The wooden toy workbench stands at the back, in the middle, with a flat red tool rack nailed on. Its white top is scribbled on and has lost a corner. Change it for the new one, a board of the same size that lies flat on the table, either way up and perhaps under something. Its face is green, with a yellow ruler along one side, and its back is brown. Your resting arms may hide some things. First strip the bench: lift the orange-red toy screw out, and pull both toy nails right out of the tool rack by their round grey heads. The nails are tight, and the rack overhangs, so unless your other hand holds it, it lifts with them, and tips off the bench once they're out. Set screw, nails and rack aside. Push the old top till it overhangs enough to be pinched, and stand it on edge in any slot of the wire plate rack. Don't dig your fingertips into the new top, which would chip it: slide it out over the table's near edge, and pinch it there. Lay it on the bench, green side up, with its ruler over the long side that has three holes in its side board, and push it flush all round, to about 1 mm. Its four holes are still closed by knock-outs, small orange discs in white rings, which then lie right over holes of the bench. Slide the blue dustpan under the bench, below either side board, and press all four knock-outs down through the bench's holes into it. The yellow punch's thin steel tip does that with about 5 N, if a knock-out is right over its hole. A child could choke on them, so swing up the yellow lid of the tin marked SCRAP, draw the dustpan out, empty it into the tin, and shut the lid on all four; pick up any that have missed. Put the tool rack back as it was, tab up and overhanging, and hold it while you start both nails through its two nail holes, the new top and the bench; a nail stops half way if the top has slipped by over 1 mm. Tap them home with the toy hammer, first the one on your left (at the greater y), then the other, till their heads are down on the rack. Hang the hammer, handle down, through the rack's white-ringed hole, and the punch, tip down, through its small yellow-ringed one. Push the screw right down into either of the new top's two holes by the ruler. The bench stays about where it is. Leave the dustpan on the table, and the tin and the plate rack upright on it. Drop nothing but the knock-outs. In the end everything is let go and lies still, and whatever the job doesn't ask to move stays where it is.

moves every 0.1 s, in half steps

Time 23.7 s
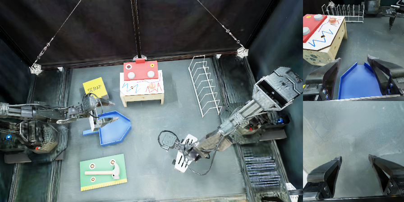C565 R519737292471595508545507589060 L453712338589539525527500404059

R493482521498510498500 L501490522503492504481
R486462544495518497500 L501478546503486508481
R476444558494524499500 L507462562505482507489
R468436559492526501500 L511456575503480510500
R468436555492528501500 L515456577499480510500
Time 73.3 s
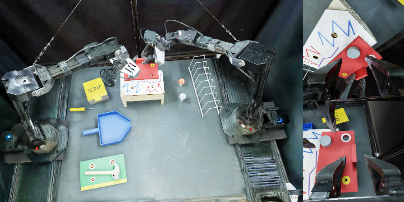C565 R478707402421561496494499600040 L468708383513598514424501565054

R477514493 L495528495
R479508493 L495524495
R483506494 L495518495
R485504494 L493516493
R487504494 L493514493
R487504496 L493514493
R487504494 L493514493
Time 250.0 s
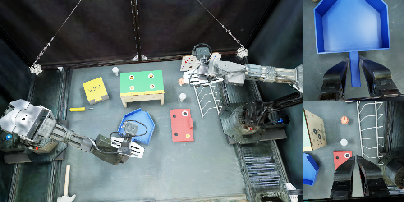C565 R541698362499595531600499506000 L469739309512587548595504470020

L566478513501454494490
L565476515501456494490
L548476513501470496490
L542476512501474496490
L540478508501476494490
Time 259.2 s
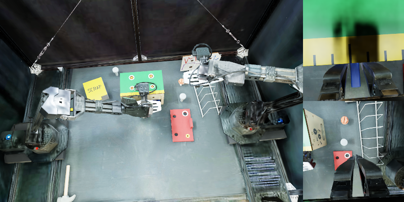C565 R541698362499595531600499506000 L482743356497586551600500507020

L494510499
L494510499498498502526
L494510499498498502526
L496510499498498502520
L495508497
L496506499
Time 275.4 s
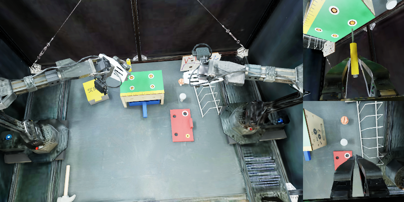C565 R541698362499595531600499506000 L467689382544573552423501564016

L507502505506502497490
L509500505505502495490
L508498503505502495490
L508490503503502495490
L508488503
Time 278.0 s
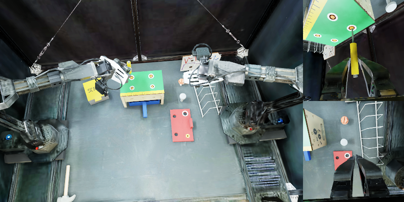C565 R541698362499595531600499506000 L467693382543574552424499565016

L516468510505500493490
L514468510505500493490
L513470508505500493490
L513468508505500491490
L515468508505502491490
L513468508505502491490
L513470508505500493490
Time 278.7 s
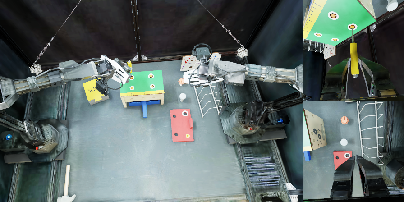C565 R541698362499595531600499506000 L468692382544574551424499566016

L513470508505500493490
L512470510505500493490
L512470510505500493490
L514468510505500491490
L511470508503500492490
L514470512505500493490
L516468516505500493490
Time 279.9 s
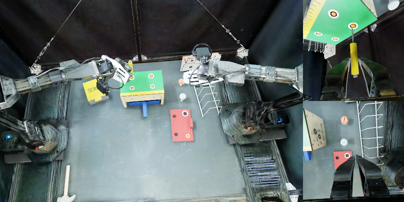C565 R541698362499595531600499506000 L469692382544574551425499566016

L508470511505498493490
L508470511505498493490
L510470511505500493490
L510470511503500492490
L510470511503500492490
L510470511505500493490
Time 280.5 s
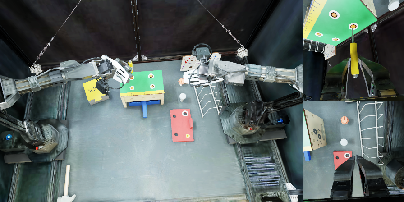C565 R541698362499595531600499506000 L469693382544574551425499566016

L510468513505498493490
L508468515505498493490
L510470513505498491490
L512470512505498491490
L512480510503498493490
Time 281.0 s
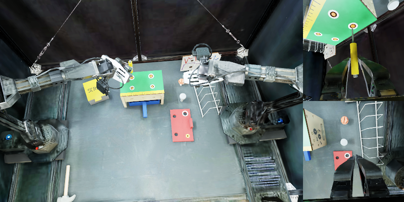C565 R541698362499595531600499506000 L469693382544574551425499566016

L512490512504500497490
L512496512502500498490
L512496512
L512494510502500498490
L510498511
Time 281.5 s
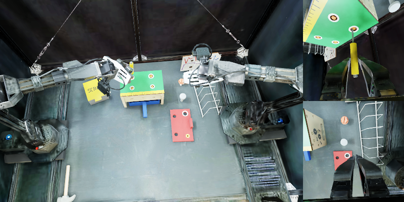C565 R541698362499595531600499506000 L470696382542575550425498566016

L508500511502498500490
L510496511
L510492511
L509486507
L509484507
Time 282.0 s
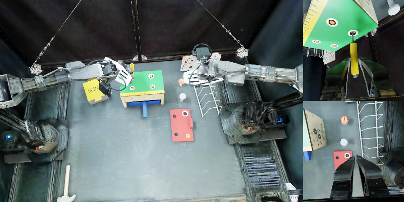C565 R541698362499595531600499506000 L470698383541576550425497566016

L507482507
L507482507
L509482505
L507482507
L507482507
L507482507
L509482505
L507482507
L507482505
L507482505
L507464505503500493490
L505446503505500489490
L503430506508500485490
L503414506510500482490
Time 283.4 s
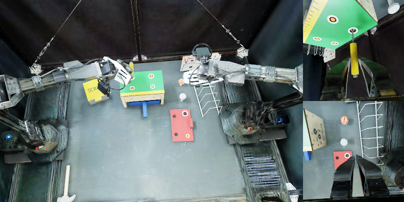C565 R541698362499595531600499506000 L469696382542576550424498565016

L503432508508500485490
L505450507506500489490
L507458509507500491490
L505464509505500491490
L505464509505500491490
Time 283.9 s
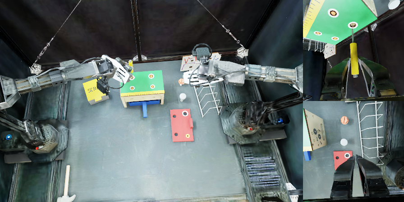C565 R541698362499595531600499506000 L469692382544573551425499566016

L505464509505498491490
L503464510505498493490
L503464510505498493490
L505464507505498491490
L507464507505500491490
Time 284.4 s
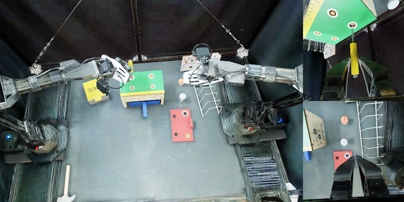C565 R541698362499595531600499506000 L469692382544573552424499566016

L507464507505500491490
L507464507505500491490
L531460508505500489490
L554456508506500489490
L574460508506500489490
L575468503506500489490
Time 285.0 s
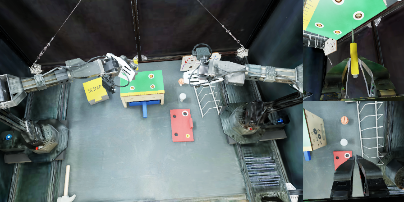C565 R541698362499595531600499506000 L476690383546571553424500565016

L557472502505500491490
L549470503505500491490
L545470506505500491490
L543470506505500491490
L539472504505500491490
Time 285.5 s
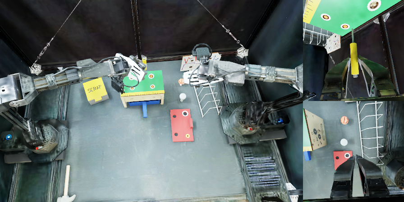C565 R541698362499595531600499506000 L485689384547570554424501565016

L531472502505500491490
L527472502505500493490
L527474502505502493490
L527476502505502491490
L527476502505500491490
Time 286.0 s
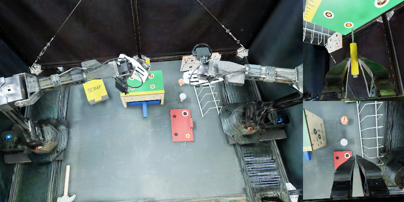C565 R541698362499595531600499506000 L488690384547569554424501565016

L529474504505500491490
L523474503503500493490
L516470502503500493490
L512470502503500492490
L512470502503502492490
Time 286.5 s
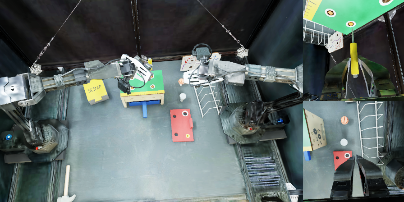C565 R541698362499595531600499506000 L490691384548569554424501565016

L510470503503502493490
L508472503503500493490
L510470503503500493490
L508470503503500493490
L508470503503500493490
L510482503503500495490
L510494503
L510500503502500498490
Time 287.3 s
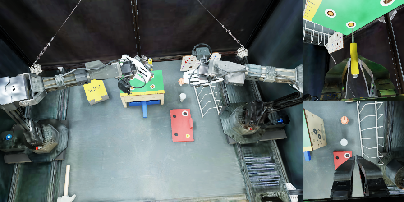C565 R541698362499595531600499506000 L491692384547569555424501565016

L510502501
L508500501500502500490
L508494499
L508494501
L508496501
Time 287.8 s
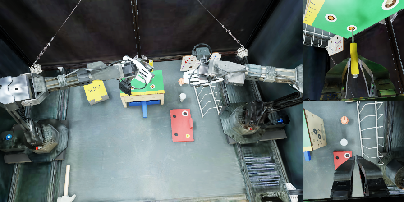C565 R541698362499595531600499506000 L491694384546570554424500565016

L506502501500500500490
L506506501
L506502501
L506490501
L506482501
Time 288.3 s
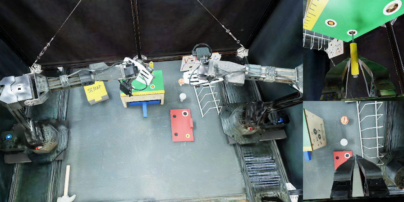C565 R541698362499595531600499506000 L492698384545572553424499565016

L506482501
L506482501
L506482501
L506482501
L506482501
L504484501
L504484501
L504486499
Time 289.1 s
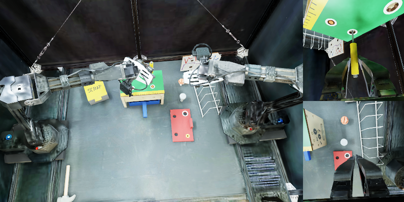C565 R541698362499595531600499506000 L492697384545571553424499565016

L504486499
L502468502503500493490
L500450500505500491490
L498434500506500487490
L498422500506500485490
L498442500505500489490
L498462500503500493490
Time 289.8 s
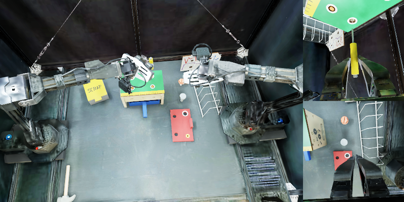C565 R541698362499595531600499506000 L492689384549568555424502565016

L498476500
L498476500
L498476500
L500478502
L500478502
L498480502
L498480500
L498480500
L501488478500500498490
L502494457
L502494457
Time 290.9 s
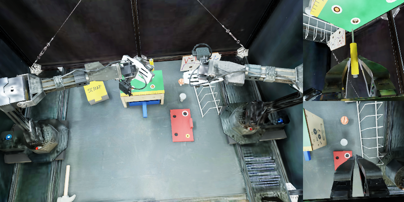C565 R541698362499595531600499506000 L493689380550567555424502565016

L498498458498502502490
L495500464
L493498469
L496500470
L495500479500500502490
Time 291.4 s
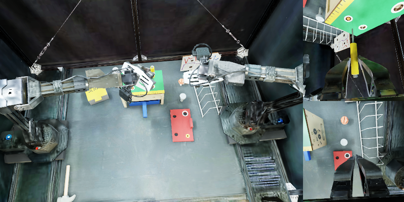C565 R541698362499595531600499506000 L493690373549569554425502566016

L493500483
L492502487
L494504487
L494504485
L494502487498500500490
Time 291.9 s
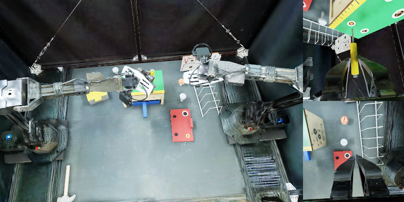C565 R541698362499595531600499506000 L493692370548569554425501566016

L495498491
L493496497
L493496497
L494496499
L494494499
L494494499
L494494499
L494496499
L494496499
L492498499
L492498499
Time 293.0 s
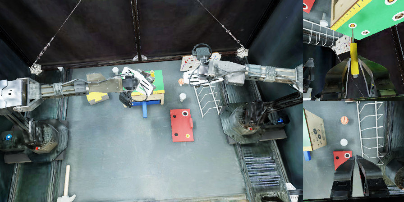C565 R541698362499595531600499506000 L493692369548570553425501566016

L494496499
L494494499
L494494499
L494494499
L494494499
L494494499
L496494499
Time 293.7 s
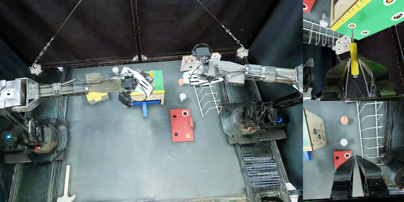C565 R541698362499595531600499506000 L492692369548570553425501566016

hold
hold
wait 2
L500510500
L500520500499500504490
L502524500
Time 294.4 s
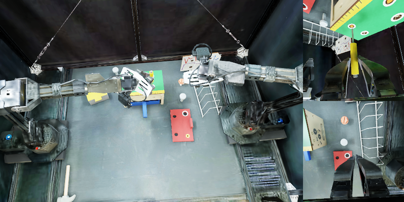C565 R541698362499595531600499506000 L492692369548570553425501566016

L502526500499500506490
L502530500499500506490
L502532498499500508490
L502534500499500508490
L502534500499500508490
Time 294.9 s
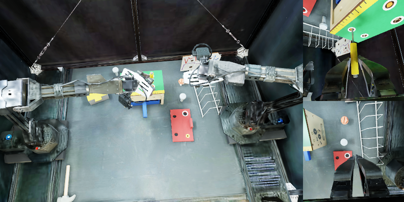C565 R541698362499595531600499506000 L492695369546571553425500566016

L502530502499500506490
L502528502
L500526500
L500526500
L500526500
L500526500
L500526502
L502522500
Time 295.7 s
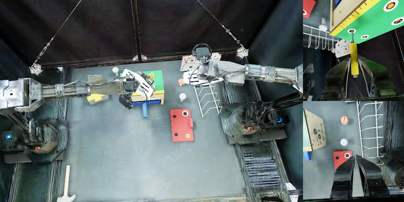C565 R541698362499595531600499506000 L492696369546571553425499566016

L500516500
L500512500
L500510500
L500510500
L498512502
L498494502500498498490
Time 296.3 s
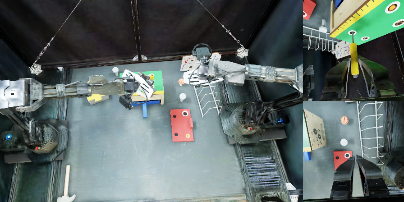C565 R541698362499595531600499506000 L492697369545572553425498566016

L496474501499500494490
L496458503501500492490
L494444503503500490490
L496456503503500492490
L498470502503500493490
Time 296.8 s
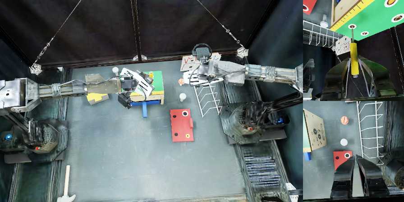C565 R541698362499595531600499506000 L492693368548570553425501566016

L500480502
L500484502
L500484502
L500484502
L500484502
L500484502
L500484502
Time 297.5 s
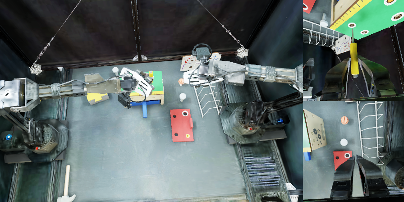C565 R541698362499595531600499506000 L492692368548569554425501566016

L500488502
L500492502
L502494500
L500496502
L500496500
L502506502500500502490
L502514502
L502514502499500504490
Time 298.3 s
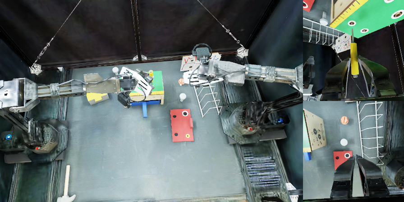C565 R541698362499595531600499506000 L492691368549569554425502566016

L502522500
L504528501499500506490
L504530501499500506490
L507530503499500506490
L507528503499500506490
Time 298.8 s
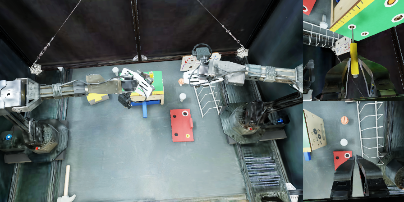C565 R541698362499595531600499506000 L492694368547570554425500566016

L507524505
L507514509
L507510509
L505504509
L503504510
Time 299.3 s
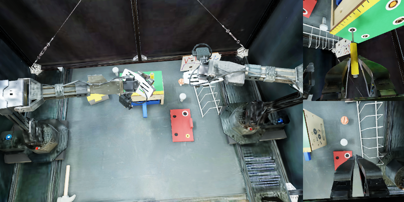C565 R541698362499595531600499506000 L492696368546571553425499566016

L503504508
L503504508
L503504508
L503504508
L503504508
L501506508
L501506508
L501504506
L499504506
L499504506
L499504506
L499504506
L499504506
L499504506
L499504506
L497504507
